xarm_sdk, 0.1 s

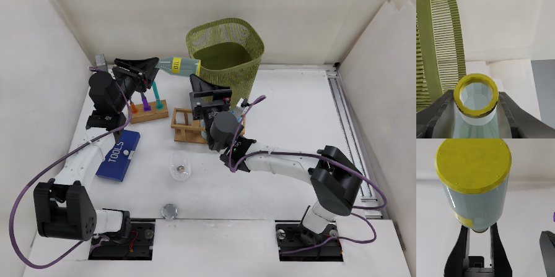R 352 59 340, 98 17 13, 12 9 -99, 89. L 426 185 359, 93 -36 5, -8 -8 99, 26. Camera -167 14 940, 50 1 -87, 0 -100 -1
right.set_servo_cartesian([352.3, 59.1, 339.6, -82.5, 3.8, -79.6])
right.set_gripper_position(844)
left.set_servo_cartesian([426.2, 184.9, 359.5, 87.3, -6.1, 69.4])
left.set_gripper_position(244)

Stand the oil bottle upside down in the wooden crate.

right.set_servo_cartesian([352.1, 59.4, 341.3, -82.4, 3.8, -79.2])
right.set_gripper_position(846)
left.set_servo_cartesian([428.5, 186.3, 356.7, 87.8, -6.6, 70.0])
left.set_gripper_position(67)
